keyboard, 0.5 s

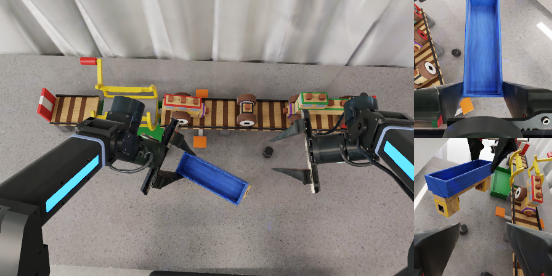R 141 638 184, -85 52 4, -11 -25 96, 57. L -52 677 173, 69 72 -4, -42 36 -83, 52. Camera 845, -1 94 33, 100 1 0

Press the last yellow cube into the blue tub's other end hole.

R> d3 r2 L> a37 f13 s1 k11 q14 j7 x40
